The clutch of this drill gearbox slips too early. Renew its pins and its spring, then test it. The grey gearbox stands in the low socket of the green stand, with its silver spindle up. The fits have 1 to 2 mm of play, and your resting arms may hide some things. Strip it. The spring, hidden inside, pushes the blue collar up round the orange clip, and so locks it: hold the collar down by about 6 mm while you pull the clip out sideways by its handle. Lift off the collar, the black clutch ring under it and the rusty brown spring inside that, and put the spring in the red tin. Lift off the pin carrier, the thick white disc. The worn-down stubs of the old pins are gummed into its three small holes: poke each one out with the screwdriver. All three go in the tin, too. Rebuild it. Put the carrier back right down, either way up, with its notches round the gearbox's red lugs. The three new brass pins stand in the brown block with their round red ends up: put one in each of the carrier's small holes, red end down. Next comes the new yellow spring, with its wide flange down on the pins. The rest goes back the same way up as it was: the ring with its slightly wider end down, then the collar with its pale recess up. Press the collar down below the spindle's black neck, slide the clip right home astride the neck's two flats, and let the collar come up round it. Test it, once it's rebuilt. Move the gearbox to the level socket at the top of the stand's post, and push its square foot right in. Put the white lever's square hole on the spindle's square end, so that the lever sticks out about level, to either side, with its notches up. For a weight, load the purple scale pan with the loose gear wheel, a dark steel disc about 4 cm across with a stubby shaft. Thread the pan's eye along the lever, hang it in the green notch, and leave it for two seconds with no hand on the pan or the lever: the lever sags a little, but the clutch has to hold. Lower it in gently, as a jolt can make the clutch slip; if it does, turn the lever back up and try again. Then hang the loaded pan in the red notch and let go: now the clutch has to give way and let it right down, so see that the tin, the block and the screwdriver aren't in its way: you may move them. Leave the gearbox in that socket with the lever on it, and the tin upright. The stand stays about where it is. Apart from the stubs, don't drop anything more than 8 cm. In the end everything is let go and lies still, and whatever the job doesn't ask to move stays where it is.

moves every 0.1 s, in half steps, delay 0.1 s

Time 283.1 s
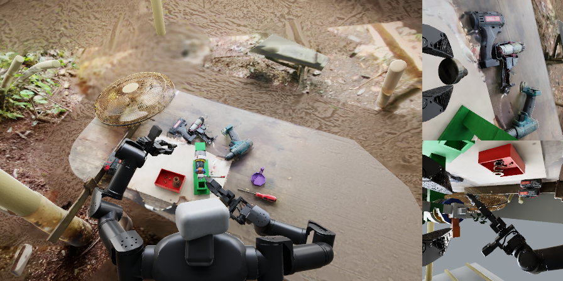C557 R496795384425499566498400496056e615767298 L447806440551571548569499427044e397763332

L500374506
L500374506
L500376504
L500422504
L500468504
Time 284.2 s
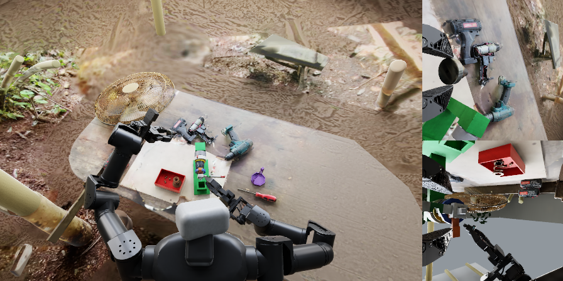C557 R496795384425499566498400496056e615767298 L454776438558568544563496422044e397752338

L780478318484584423490e552586491
L737438297485580417490e553590481
L660416321488566425490e549578479
L582434385493540450490e533550484
L530470456497514478490e514522491
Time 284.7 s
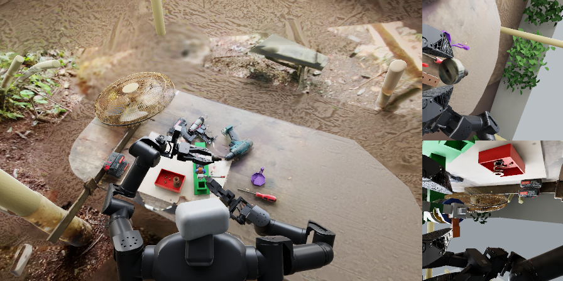C557 R496795384425499566498400496056e615767298 L508765396597518485491467406044e408768336

L506490492500502494490
L500494500
L500496500
L500496500
L500496500
L500496500
L500496500
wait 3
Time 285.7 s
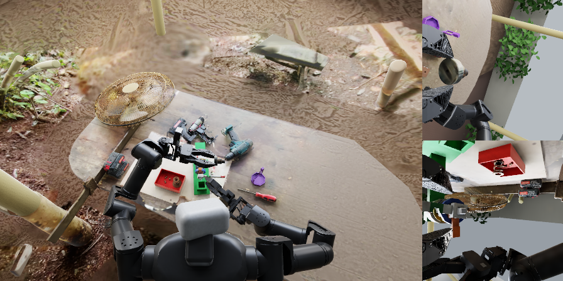C557 R496795384425499566498400496056e615766298 L511762393597512481486467407044e409771335

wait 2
R506494502492496504500
R510488503486492509500
R519476511483488511500
R523476513477484513500
R529472518477484513500
R529472520477484513500
